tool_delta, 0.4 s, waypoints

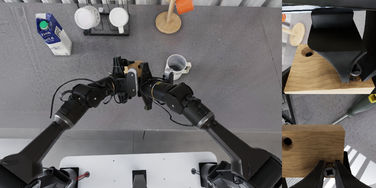R -11 628 257, -56 69 47, 10 61 -78, 14. L -29 628 289, 53 62 58, 11 62 -77, 88. Camera 789, 1 94 33, 100 -1 0

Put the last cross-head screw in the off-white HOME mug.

R499501461500500500496 L496500500500499499459
